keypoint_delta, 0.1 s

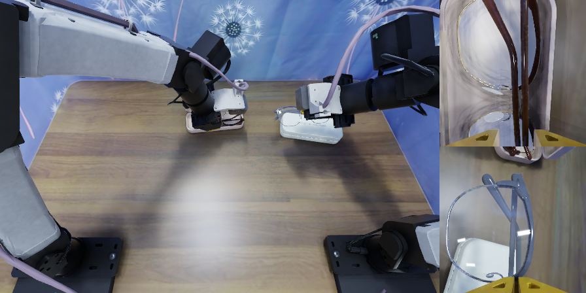R 197 374 306, -53 75 39, -11 -51 85, 1. L -15 462 339, 26 94 20, 15 16 -97, 17. Camera 498, 0 87 48, 100 0 0

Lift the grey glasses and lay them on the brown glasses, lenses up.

R492501501500499503501503495 L486458482509499504507494512
